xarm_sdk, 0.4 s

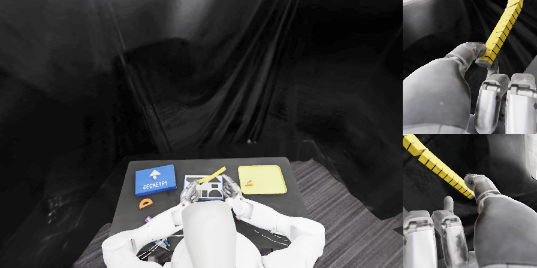R 524 -111 184, 64 64 42, -55 -1 84, 34, tips -47 -75 199, -45 -117 199, -22 -77 99, -3 -78 93, 16 -85 82. L 508 43 179, 62 -72 31, 49 6 -87, 8, tips -44 83 193, -45 99 191, -28 75 100, -8 77 94, 9 86 86. Camera -46 25 1231, 66 -2 -75, -7 -100 -3
right.set_servo_cartesian([524.0, -110.6, 184.1, 63.3, 20.3, 125.4])
right.set_gripper_position(304)
right.move_thumb(-47.0, -74.6, 199.4)
right.move_index(-44.6, -116.6, 198.7)
right.move_middle(-22.3, -77.0, 98.6)
right.move_ring(-2.7, -78.2, 93.2)
right.move_little(15.9, -85.1, 82.5)
left.set_servo_cartesian([508.1, 43.1, 179.4, -70.5, 23.1, -131.2])
left.set_gripper_position(74)
left.move_thumb(-44.0, 82.5, 192.8)
left.move_index(-45.0, 98.8, 191.4)
left.move_middle(-27.5, 74.8, 99.9)
left.move_ring(-7.8, 76.7, 94.0)
left.move_little(9.4, 86.0, 86.1)

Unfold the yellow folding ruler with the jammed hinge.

right.set_servo_cartesian([501.4, -126.7, 209.6, 70.3, 52.4, 137.2])
right.set_gripper_position(331)
right.move_thumb(-46.9, -74.8, 199.4)
right.move_index(-44.5, -116.3, 198.7)
left.set_servo_cartesian([509.3, 43.5, 181.6, -70.4, 23.3, -131.1])
left.set_gripper_position(0)
left.move_thumb(-44.1, 82.3, 193.0)
left.move_index(-44.9, 98.5, 191.3)
left.move_ring(-7.7, 76.6, 94.1)
